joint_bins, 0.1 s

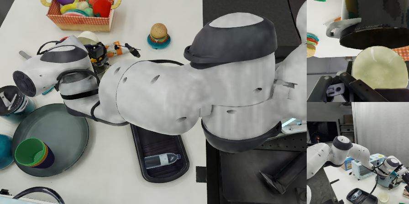R joints 43 74 -59 -85 0 122 107, 663 -191 120, -15 -84 -52, 98 -18 1, 81. Camera 394 343 741, 3 -44 -90, -100 -7 0

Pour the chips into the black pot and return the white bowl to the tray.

128 128 128 128 128 128 128 119
